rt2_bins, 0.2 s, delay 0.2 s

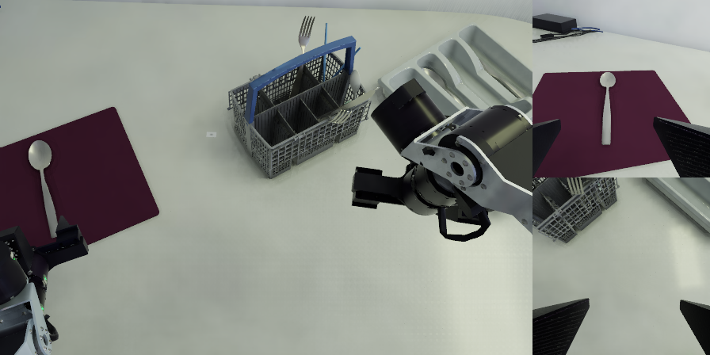R 279 -149 243, 25 -5 -97, -16 -99 1, 88. L 285 400 123, 80 29 -52, 35 -94 1, 87. Camera 13 50 833, 46 -2 -89, -1 -100 2

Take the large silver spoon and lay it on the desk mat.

0 128 128 128 128 128 128 0 128 128 127 128 128 128 0
